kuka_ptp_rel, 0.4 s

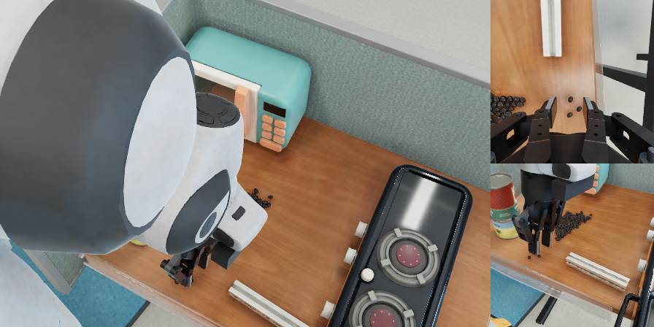R joints 1 0 11 -171 10 159 52, 251 56 40, -21 2 -98, -97 8 21, 33. Camera 10 -169 851, 46 26 -85, 49 -87 0

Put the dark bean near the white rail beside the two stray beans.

PTP_REL {A1 -0.09, A2 -11.97, A3 -0.55, A4 0.99, A5 -0.35, A6 -12.84, A7 0.20}
GRIP(45.2)
